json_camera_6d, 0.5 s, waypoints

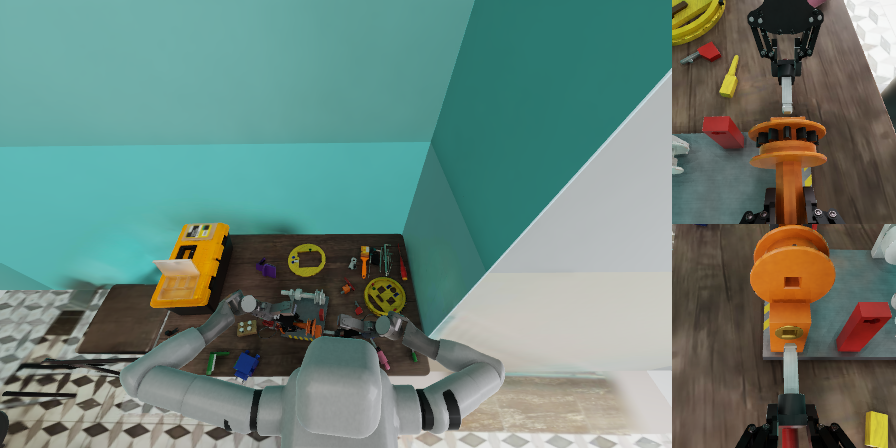R 13 469 1079, -70 37 61, 14 -77 62, 22. L -152 421 1056, 71 51 49, -12 77 -63, 22. Camera 1192, -1 -64 -77
{"right": {"position": [0.013, 0.469, 1.079], "rotation": [-0.699, -0.520, -0.491, 0.136, -0.771, 0.622], "gripper": 0.022}, "left": {"position": [-0.152, 0.421, 1.056], "rotation": [0.695, -0.383, -0.608, -0.123, 0.771, -0.625], "gripper": 0.022}}

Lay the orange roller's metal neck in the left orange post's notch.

{"right": {"position": [0.013, 0.468, 1.079], "rotation": [-0.698, -0.520, -0.492, 0.137, -0.772, 0.621], "gripper": 0.000}, "left": {"position": [-0.151, 0.428, 1.064], "rotation": [0.696, -0.378, -0.610, -0.129, 0.770, -0.625], "gripper": 0.000}}
